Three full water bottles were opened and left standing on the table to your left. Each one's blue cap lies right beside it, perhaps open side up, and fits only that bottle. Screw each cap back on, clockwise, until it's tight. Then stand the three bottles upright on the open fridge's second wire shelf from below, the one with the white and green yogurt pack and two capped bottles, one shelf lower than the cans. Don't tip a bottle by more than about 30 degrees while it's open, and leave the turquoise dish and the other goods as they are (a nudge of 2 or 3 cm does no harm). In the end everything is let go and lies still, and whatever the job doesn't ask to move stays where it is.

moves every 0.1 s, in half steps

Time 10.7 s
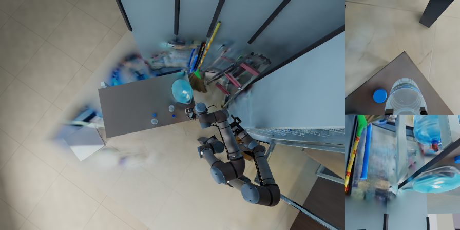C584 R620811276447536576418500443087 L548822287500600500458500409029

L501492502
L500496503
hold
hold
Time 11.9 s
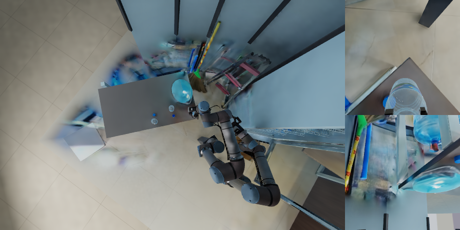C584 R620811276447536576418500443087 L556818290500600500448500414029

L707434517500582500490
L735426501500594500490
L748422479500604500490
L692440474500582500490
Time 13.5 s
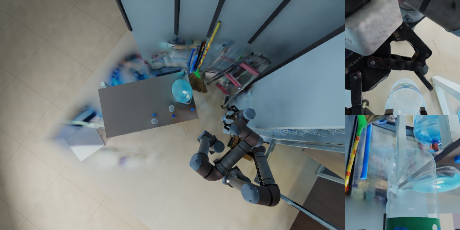C584 R620811276447536576418500443087 L622797273500600500400500508029

hold
hold
R502500499500500500460
R504500499500500500460
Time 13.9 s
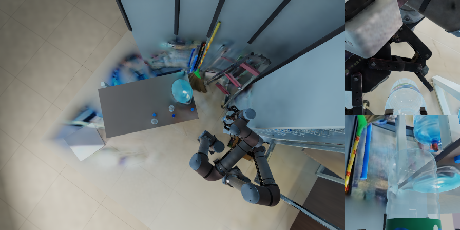C584 R620811276447536576418500443087 L622797273500600500400500509029

R503500500500500500460
R502500499
R502500499500500500460
R502500499500500500460
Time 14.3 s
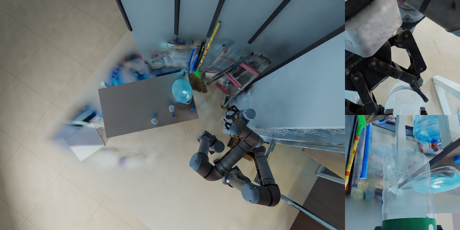C584 R620811276446536576418500443054 L622797273500600500400500509029

R503500500500500500460
R503500500500500500460
R503500500500500500460
hold
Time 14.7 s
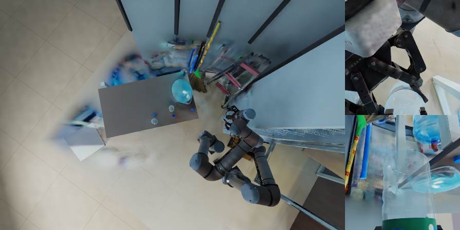C584 R620811276446536576418500443054 L622797273500600500400500509028

L497500500500500500522
L497498500500500500522
L497474500500500500522
L497448500500500500522
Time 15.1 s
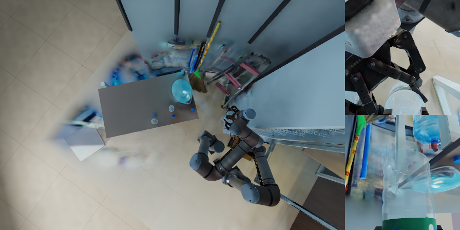C584 R620811276446536576418500443054 L622796273501600500400501509039

L479408509500500500519
L461376518
L462394516
L470422513
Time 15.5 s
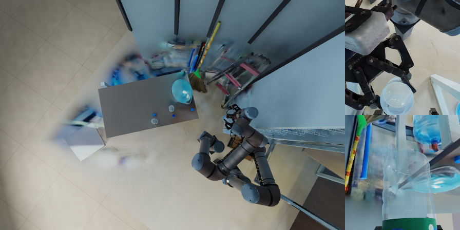C584 R620811276446536576418500443054 L619784274501600500400501509050

L480456507
L488480504
L494494502
hold
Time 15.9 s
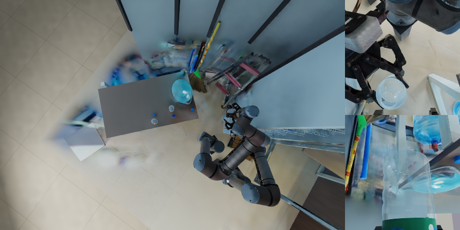C584 R620811276446536576418500443054 L616779275501600500400501509050

L503508500
L504508499
L504508499
L504508499
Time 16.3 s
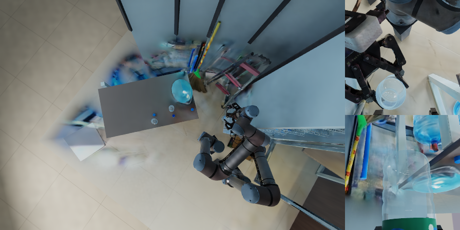C584 R620811276446536576418500443054 L616779275501600500400501509050

L503506498
hold
hold
hold
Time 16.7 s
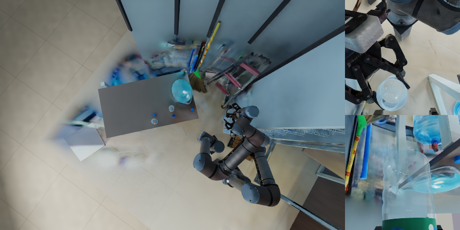C584 R620811276446536576418500443054 L617780275500600500400500509050

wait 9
L499506508
L496522531500502500500
L487548565500504500500
L469582602500506500500
L443620637498510501500
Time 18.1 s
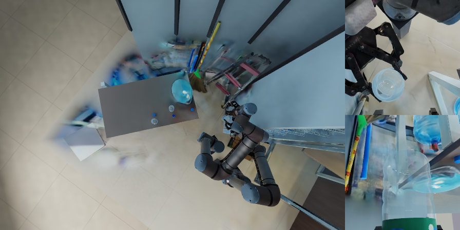C584 R620811276446536576418500443054 L615784282501600500401501511050

L408656659500512500500
L416632627500510500500
L382656628500510500500
L347678620500512500500
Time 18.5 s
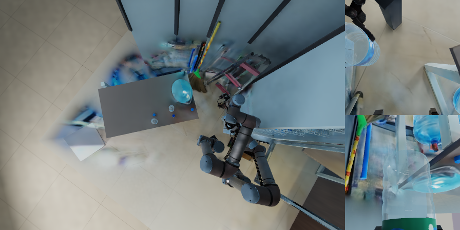C584 R620811276446536576418500443053 L605801299501600500401501515050

L370648590500510500500
L335672581498512501500
L309688560498512501500
L342654540498510501500
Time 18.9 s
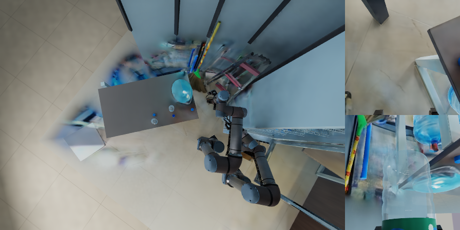C584 R620811276446536576418500443053 L586821310500600500402500520050

L323668522500510500500
L319670500500510500500
L317670482500510500500
L333656469500508500500
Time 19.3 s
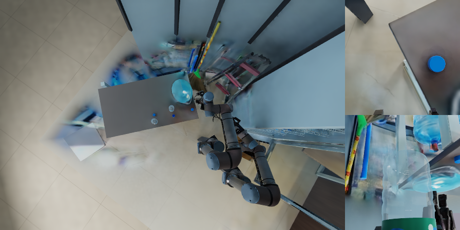C584 R620811276446536576418500443053 L565841312500600500403500524050

L369622467500508500500
L414582473
L451550482
L474526489
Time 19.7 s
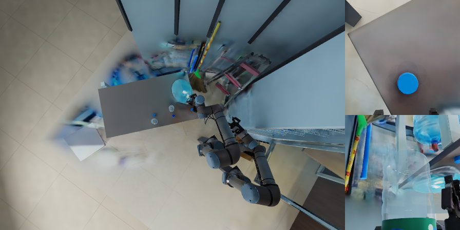C584 R620811276446536576418500443053 L552852309500600500404500526050

L488514494
L495508496
L498506497
L500504497
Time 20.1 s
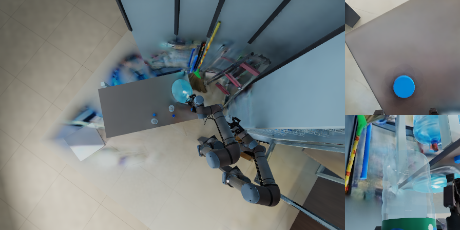C584 R620811276446536576418500443053 L551853308500600500404500527050

hold
hold
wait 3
L497526490
L492580466
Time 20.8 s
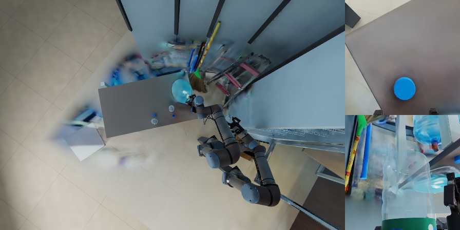C584 R620811276446536576418500443053 L551855308500600500404500527050

L489606453
L490594457
L493568468
L495538481
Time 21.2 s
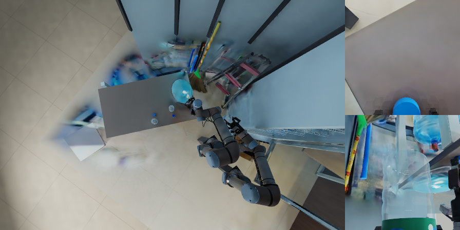C584 R620811276446536576418500443053 L550865303500600500404500527050

L497520490
L498510494
L498506497
hold
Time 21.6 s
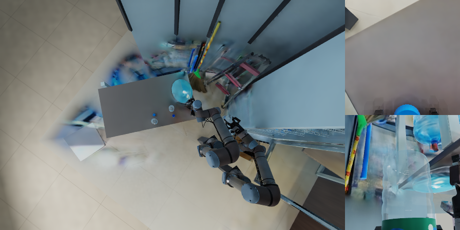C584 R620811276446536576418500443053 L550867302500600500404500527050

hold
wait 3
L501496502
L501496502
L502496503500500500460
